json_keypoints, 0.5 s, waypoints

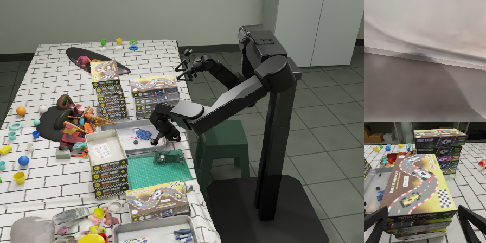R 366 -241 236, 93 0 -36, 0 -100 -2, 99. L 396 14 16, -57 -21 -80, 36 -93 -1, 31. Camera 545 1630 1222, -9 -82 -56, -99 11 0
{"right": {"points": [253.7, -241.8, 279.0, 365.7, -181.7, 236.5, 365.4, -301.0, 234.6]}, "left": {"points": [463.9, 40.0, 111.0, 405.1, -9.4, 15.3, 386.6, 37.9, 15.8]}}

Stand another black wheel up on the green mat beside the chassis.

{"right": {"points": [253.7, -242.8, 282.0, 365.8, -182.7, 239.7, 365.5, -302.0, 237.7]}, "left": {"points": [483.8, 26.7, 173.1, 437.5, -12.1, 66.0, 424.7, 40.2, 66.1]}}
